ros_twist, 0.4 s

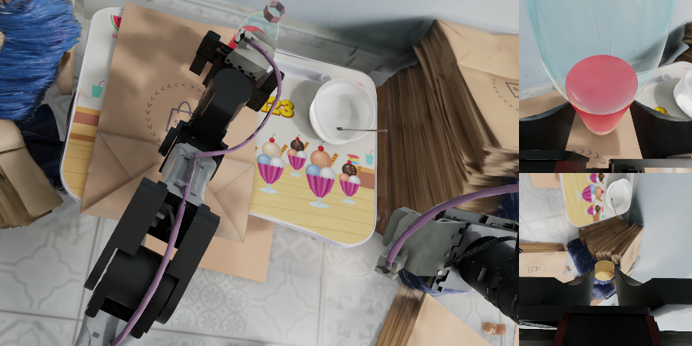R 228 -256 583, 57 -6 -82, 80 -16 57, 34. L 582 -87 315, 87 -47 -15, -47 -88 -1, 87. Camera 146 196 1104, 26 -34 -90, -8 -94 33

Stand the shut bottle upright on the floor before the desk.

right_twist: {linear: {x: 0.000, y: 0.000, z: 0.000}, angular: {x: 0.00, y: 0.00, z: 0.00}}
right_gripper: {position: 0.000}
left_twist: {linear: {x: 0.001, y: -0.001, z: -0.001}, angular: {x: 0.00, y: 0.00, z: 0.00}}
left_gripper: {position: 0.087}
